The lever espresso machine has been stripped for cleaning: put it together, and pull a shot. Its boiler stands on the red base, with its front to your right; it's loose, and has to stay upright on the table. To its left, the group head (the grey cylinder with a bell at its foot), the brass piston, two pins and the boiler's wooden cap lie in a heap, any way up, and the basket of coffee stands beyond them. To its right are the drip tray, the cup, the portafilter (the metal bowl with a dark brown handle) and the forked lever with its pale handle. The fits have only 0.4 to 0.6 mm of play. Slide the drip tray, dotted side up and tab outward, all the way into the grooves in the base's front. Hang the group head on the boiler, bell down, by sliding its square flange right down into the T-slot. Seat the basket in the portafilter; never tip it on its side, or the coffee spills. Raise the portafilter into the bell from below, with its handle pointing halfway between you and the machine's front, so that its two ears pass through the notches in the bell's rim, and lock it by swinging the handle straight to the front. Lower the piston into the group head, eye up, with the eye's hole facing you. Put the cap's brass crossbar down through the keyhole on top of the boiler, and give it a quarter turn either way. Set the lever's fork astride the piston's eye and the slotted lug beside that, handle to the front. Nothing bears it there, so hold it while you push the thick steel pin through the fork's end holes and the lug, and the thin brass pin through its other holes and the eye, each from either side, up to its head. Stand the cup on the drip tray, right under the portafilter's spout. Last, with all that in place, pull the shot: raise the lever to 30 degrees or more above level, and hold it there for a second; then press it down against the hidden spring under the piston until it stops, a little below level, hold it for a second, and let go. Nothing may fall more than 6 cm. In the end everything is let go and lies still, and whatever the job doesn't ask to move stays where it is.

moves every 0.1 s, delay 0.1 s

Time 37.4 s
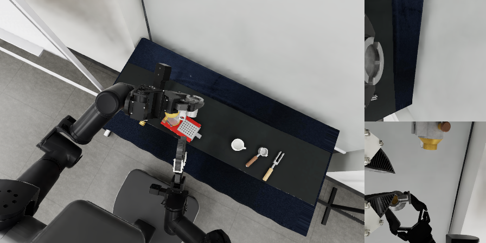C575 R498727292508458590485410459036e525694183 L513698324574561529564449443068e398682272

R505476516505492486500e518493499
R510484513502495488500
R508485511501495491500
R503488508501496494500
R503491506500497494500
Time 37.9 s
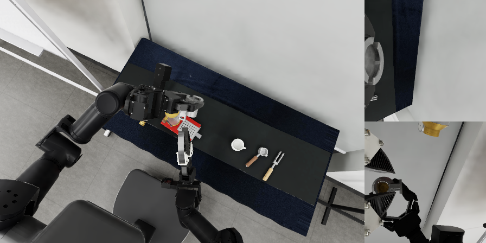C575 R498716299488451586473418449036e533691185 L513698324574561529565449443068e398682272

R502493505500497495500e510495496
R503492505501497495500e508496496
R505494504500499496500
R505496504500499496500
R503496502500499497500
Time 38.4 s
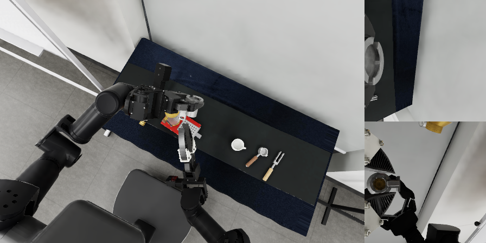C575 R498713302481452585471420448036e537689185 L513698324574561529565449443068e398682272

R503497503500499497500
R502496503500498496500
R503496503500498497500
R503498501
Re499501497
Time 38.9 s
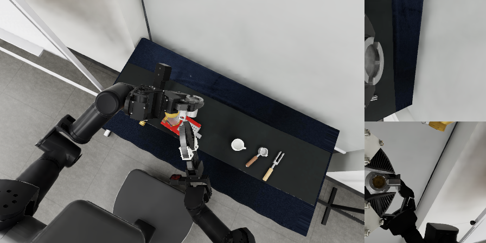C575 R499711304477452585469421447036e541686186 L513698324574561529565449443068e398681272

hold
R503502499
R502502499
hold
hold
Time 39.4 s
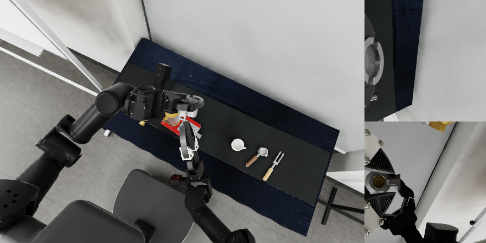C575 R499711304476452585468421447036e541687186 L513698324574561529565449443068e398681272

hold
hold
R500499504501500500491
R500497507501500500491
R498493512501500501493
R497491514
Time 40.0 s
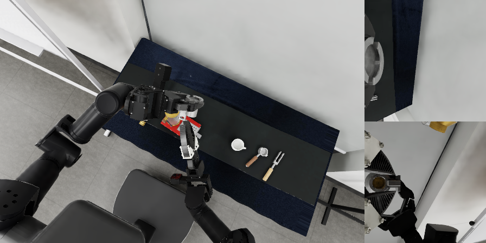C575 R499711305476452584468422447030e540687186 L513698324574561529565449443068e398681272

R498491514
R499495508
R499495507
R498495507
R497494508
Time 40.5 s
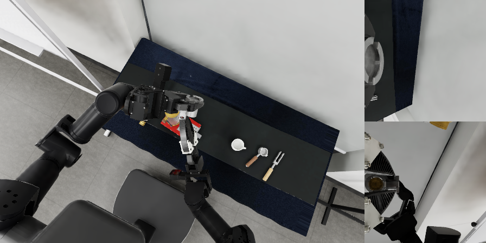C575 R499709309477452584468422447028e540686189 L513698324574561529565449443068e398681272

R496494508
R497495506
R497495505
R497496505
R497496503
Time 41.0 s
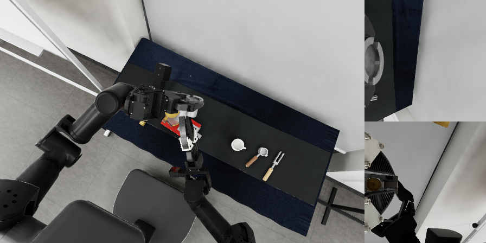C575 R498707312477452584468422447028e540686190 L513698324574561529565449443068e398681272

R497497501
R498498501
R498498501
R498498501
R498499500
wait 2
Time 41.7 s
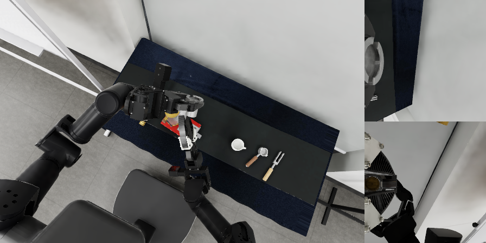C575 R498706313477451584469422446028e539686191 L513698324574561529565449443068e398681272

hold
hold
R500499500501500500472
R500500500501500500472
R501501501500501500479
R501500500500501500489
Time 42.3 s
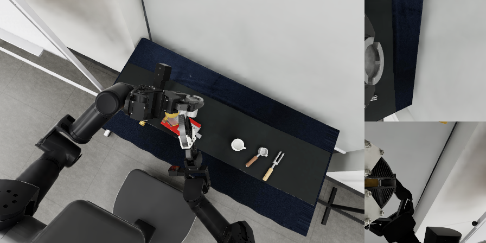C575 R497706312476451584469422445012e539686191 L513697324574561529564449443068e398681272

R501500500500501500489
R501501500500500500489
hold
hold
hold
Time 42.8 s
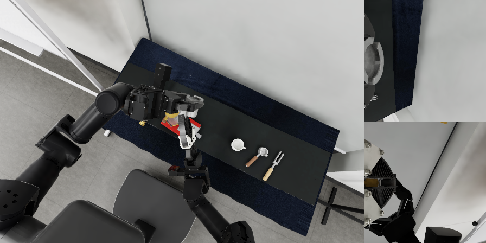C575 R497706312477451584469422445012e539687191 L513697324574561529564449443068e398681272

hold
L500500500500500500515
L500500500500500500515
L500500500500500500513
R498496499 L500501500500500500508
R498496499
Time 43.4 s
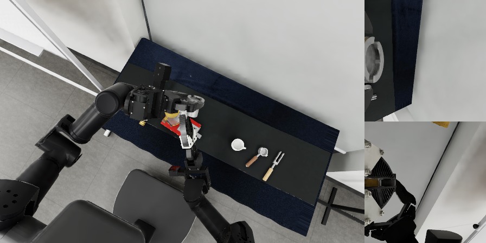C575 R498707313477452585468422447012e539687191 L513697325574561529564449443079e398681272

R498497499
R499498500
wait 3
L499500499
L498499499
L494496498
L490493496
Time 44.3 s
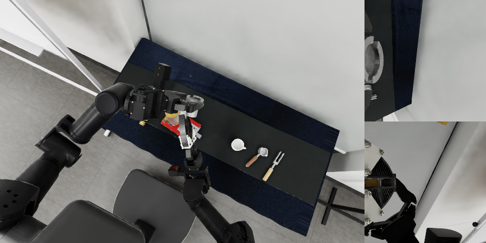C575 R497706313477451584469422446012e539687191 L513697324574561529564449443082e398682272

L484490495
L481487494500501501500
L476494497501503502500
L474500500502505503500
L471513504503506505500
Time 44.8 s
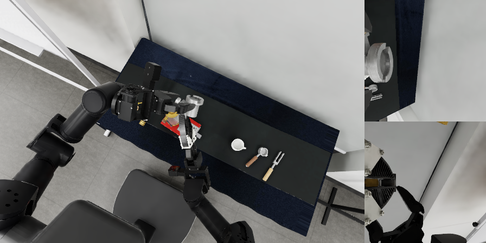C575 R497706313477451584469422446012e539686191 L504693322574562527563450441082e391680272

L472520506503508506500
L477519506502506505500
L479520508502506505500
L479523508503508506500
L474528511503508507500
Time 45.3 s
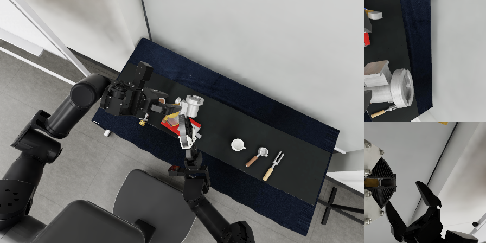C575 R497706313477451584469422446012e539686191 L493702324572567520559458431082e382676274

L484518507502505505500
L483519507502505505500
L481522506502508505500
L474529511503508507500
L484518506502505505500
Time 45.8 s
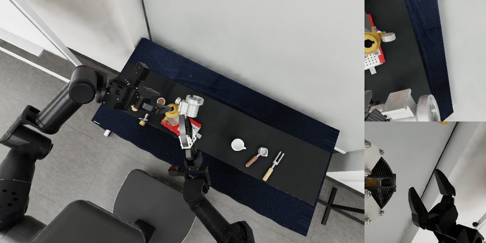C575 R497706313477451584469422446012e539686191 L483714327567573514553466422082e376671277

L484519506502505505500
L480523507502508506500e489485507
L474529511503508507500e488483508
L484518507502505505500
L483519505502505505500
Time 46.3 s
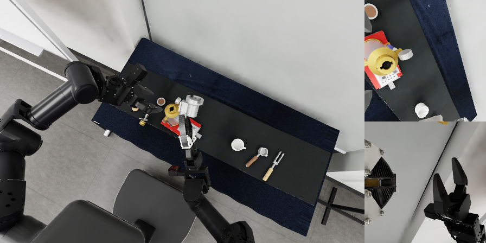C575 R497706313477451584469422446012e539686191 L474724330563577509546473416082e371666279

L480523507503508505500
L474529510503509507500
L483519505502506505500
L484519506502505505500
L480523508502507505500
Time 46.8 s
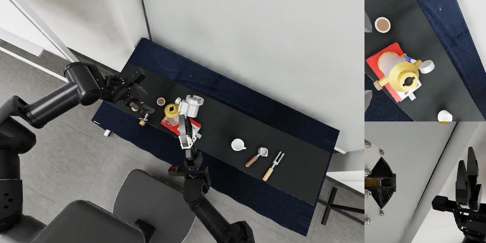C575 R497706313477451584469422446012e539686191 L464735333556583505537480409082e369662281

L474529510503508507500
L482519507502505505500
L483519506502505505500
L480522509503508505500
L474529509503509507500
